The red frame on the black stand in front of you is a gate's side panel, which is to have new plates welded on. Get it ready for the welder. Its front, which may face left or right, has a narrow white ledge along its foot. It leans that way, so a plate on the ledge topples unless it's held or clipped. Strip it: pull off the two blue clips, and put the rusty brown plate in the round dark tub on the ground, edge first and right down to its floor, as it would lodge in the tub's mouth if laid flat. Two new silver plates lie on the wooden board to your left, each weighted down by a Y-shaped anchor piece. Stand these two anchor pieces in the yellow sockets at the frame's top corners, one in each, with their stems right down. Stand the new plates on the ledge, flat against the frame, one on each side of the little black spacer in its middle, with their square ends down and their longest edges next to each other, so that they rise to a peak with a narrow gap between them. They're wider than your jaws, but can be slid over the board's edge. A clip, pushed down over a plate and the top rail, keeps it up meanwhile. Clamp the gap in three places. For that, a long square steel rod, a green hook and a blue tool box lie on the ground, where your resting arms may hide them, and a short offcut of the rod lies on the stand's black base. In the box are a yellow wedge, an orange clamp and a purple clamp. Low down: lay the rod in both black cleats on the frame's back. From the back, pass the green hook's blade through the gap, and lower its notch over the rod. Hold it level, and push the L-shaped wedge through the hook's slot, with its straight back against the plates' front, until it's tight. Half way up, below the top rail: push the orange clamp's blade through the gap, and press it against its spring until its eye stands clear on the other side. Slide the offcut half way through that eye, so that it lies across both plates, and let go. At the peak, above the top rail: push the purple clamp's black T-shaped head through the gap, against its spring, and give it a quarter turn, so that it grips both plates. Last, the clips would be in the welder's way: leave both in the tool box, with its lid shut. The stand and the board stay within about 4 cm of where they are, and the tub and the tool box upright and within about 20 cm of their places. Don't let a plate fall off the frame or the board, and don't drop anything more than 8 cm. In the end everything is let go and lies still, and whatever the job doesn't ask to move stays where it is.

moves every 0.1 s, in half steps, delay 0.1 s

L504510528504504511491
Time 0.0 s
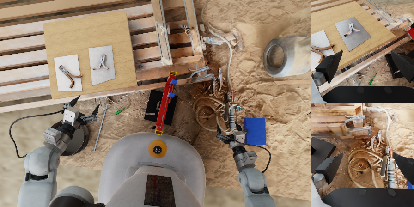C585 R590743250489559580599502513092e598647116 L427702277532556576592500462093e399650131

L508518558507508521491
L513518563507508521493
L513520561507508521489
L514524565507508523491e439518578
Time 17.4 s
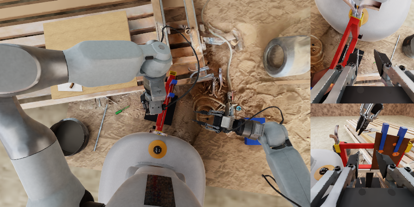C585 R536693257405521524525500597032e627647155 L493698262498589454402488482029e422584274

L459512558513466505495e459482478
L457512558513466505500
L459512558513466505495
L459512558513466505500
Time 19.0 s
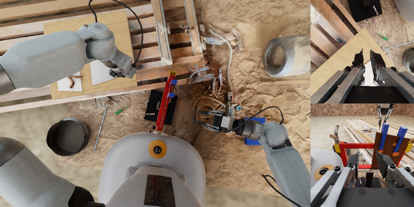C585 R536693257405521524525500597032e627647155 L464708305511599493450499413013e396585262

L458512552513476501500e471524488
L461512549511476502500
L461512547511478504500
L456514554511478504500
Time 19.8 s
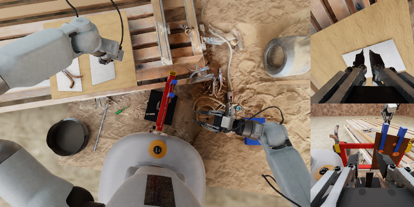C585 R536693257405521524525500597032e627647155 L448713326508599512480513403007e391591260

L453512557511476504500
L453512557511476504500
L453514557513478501500
L452514555513478501500
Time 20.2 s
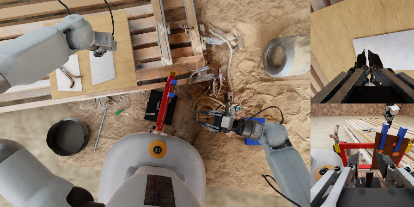C585 R536693257405521524525500597032e627647155 L439715338503598522495522403006e390594260

L452512553511478504500
L459510548509480502500
L471508535506486501500
L480516523504492501494
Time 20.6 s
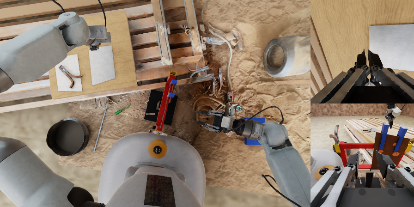C585 R536693257405521524525500597032e627647155 L431717347498596528508528404006e390597261

L489524515504494501494e513502512
L491526508e515498513
L489520504
L489514506500498502500
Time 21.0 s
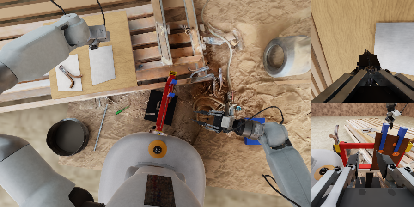C585 R536693257405521524525500597032e627647155 L429722350498595530510530405000e392599263

L493514504
L495514503502498500500
L495512505
L495512503500496500500e514492509
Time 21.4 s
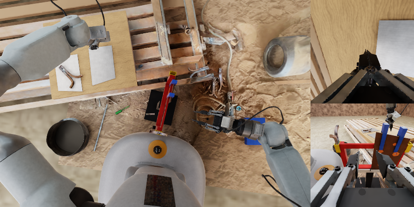C585 R536693257405521524525500597032e627647155 L428725350497595531511531406000e393600264

L493508504e519488510
L493502504
L495500503
hold
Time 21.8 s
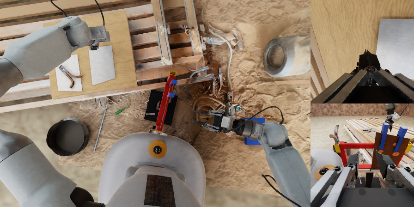C585 R536693257405521524525500597032e627647155 L428726351497595530513531406000e395599265

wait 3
L496504499
L495510497
L497510497
L497510495500500502500
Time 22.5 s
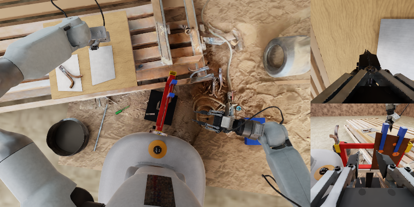C585 R536693257405521524525500597032e627647155 L428727351497595531513531406000e395599266

L497510497e509492504
L498510492e511490506
L497508497
L500510498
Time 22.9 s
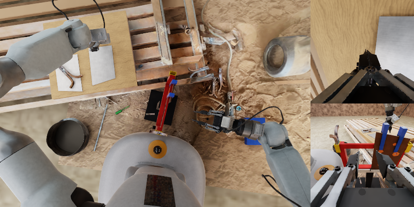C585 R536693257405521524525500597032e627647155 L427728350496595531513531406000e396599266

L499508496
L499508496
L500508498e511494506
L500512498e514492507
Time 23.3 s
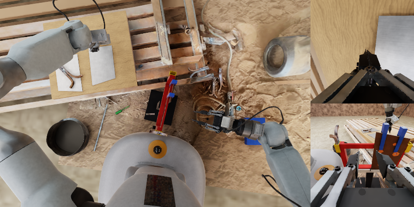C585 R536693257405521524525500597032e627647155 L427730350496595531513531406000e397599267

L498508500
L500500500
L500500500
hold
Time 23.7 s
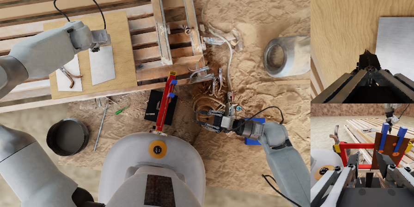C585 R536693257405521524525500597032e627647155 L427730351496595531512532406000e398598268

hold
L501502487
L501502477
L503502465
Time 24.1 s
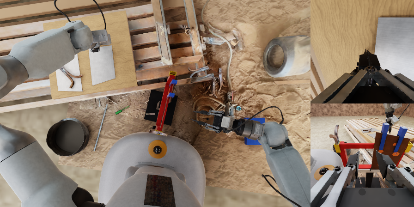C585 R536693257405521524525500597032e627647155 L428730349496595531512532406000e397597267

L505502456
L508502451
L508504449
L508504449e492480490
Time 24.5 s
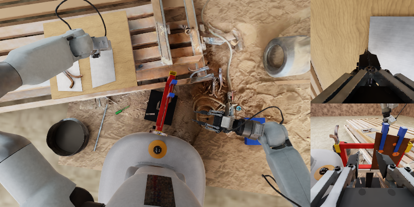C585 R536693257405521524525500597032e627647155 L428730341496595532513532406000e394595264

L508504449e496476491
L510502449
L507504447
L505504458
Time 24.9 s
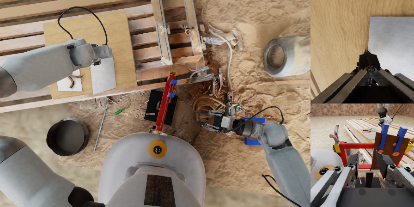C585 R536693257405521524525500597032e627647155 L430730332496595532513532406000e393592262

L505504468e508480500
L503502483e513480503
L500502490
L501472494
